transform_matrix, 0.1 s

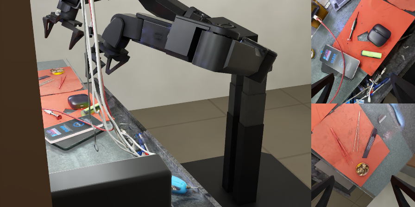R 647 -244 152, 40 0 -92, 72 -61 32, 100. L 583 131 155, 42 -20 -88, -72 -66 -20, 99. Base. Camera 853 1437 649, -29 -86 -41, -95 32 0
right matrix: 0.560 0.724 0.402 0.647 0.792 -0.611 -0.002 -0.244 0.244 0.320 -0.915 0.152; gripper: 0.100
left matrix: 0.544 -0.723 0.424 0.583 -0.722 -0.662 -0.202 0.131 0.427 -0.197 -0.883 0.155; gripper: 0.099
base: 0.000 0.000 0.000

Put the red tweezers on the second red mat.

done
